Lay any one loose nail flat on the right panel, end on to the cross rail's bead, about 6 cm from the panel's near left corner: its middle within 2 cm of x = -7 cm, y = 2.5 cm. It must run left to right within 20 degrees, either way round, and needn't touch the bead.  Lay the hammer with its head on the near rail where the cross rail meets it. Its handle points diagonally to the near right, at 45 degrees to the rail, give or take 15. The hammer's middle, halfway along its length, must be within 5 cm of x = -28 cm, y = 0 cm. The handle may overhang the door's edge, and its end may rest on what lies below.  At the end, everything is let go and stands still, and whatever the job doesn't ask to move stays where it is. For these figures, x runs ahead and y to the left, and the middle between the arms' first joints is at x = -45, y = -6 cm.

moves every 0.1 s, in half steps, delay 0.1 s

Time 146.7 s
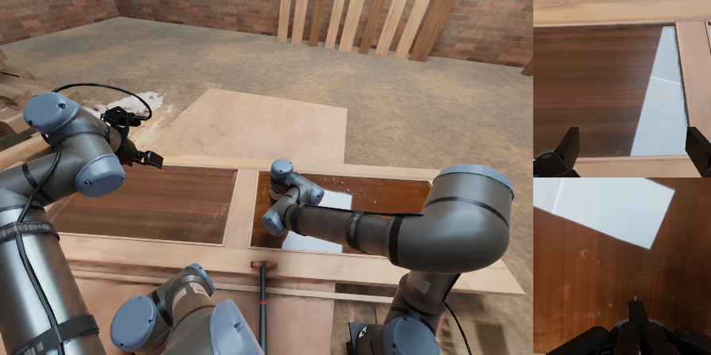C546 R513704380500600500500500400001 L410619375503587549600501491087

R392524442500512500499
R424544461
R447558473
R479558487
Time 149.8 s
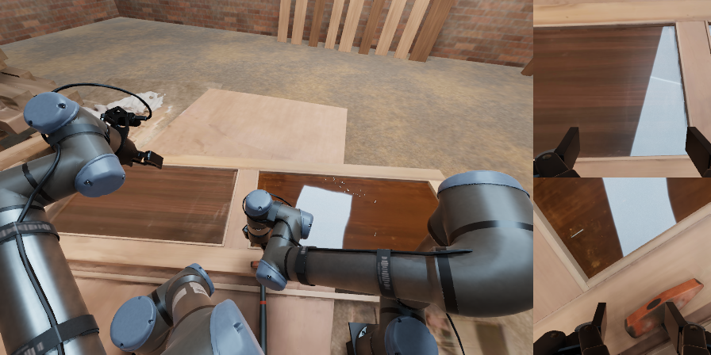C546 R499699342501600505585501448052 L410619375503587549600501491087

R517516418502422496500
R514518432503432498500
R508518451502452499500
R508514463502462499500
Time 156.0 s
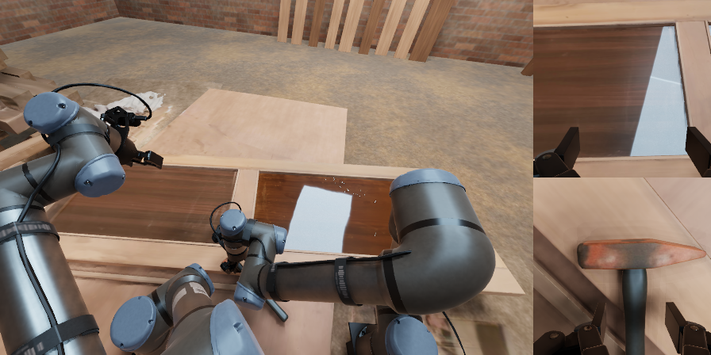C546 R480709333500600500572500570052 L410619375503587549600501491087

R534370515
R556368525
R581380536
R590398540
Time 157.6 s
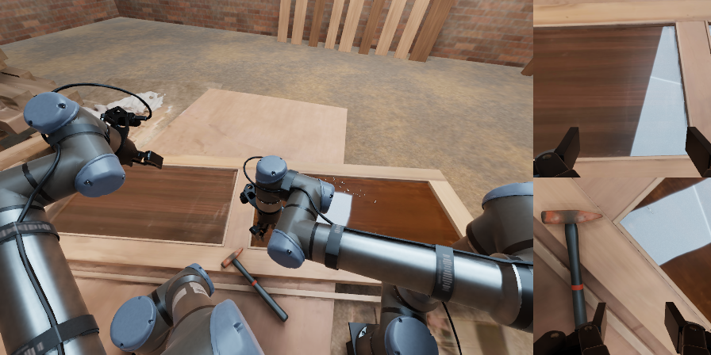C546 R505668344500600500572500570052 L410619375503587549600501491087

hold
hold
hold
hold
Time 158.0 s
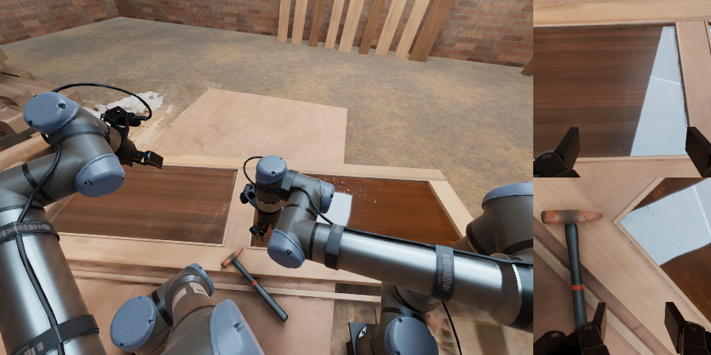C546 R505668343500600500572500570052 L410619375503587549600501491087

hold
hold
hold
hold
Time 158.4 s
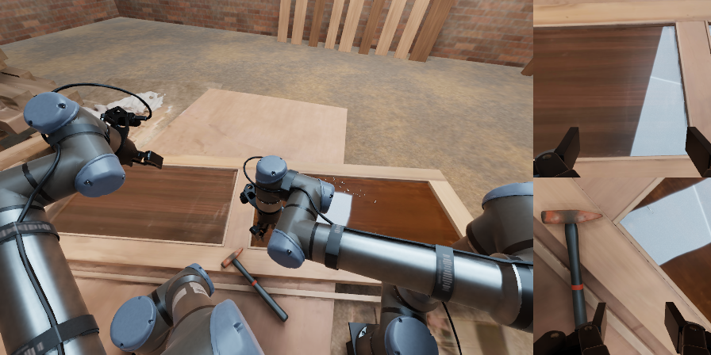C546 R505668343500600500572500570052 L410619375503587549600501491087

done
